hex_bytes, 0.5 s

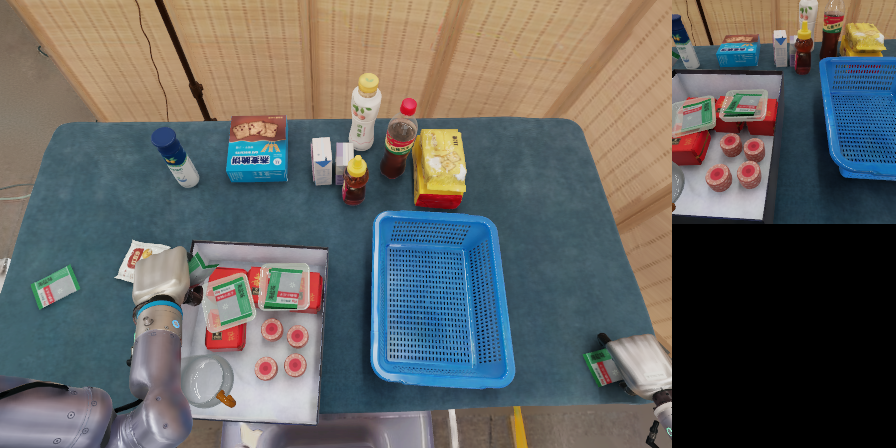R 577 820 71, 0 100 -1, -25 1 97, 71, tips -22 80 127, -36 139 136, -34 80 85, -48 80 71, -62 79 58. L -230 678 191, 24 96 10, -33 -1 94, 5, tips -9 95 107, 8 108 136, 19 78 94, 34 77 79, 51 79 68. Camera 831, 2 91 42, 100 -2 0

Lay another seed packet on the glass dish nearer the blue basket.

8008008008008008004128008008008008008008008008008008008008008008007C474698E867801953FF3800800800800800800800800800800800800800800800
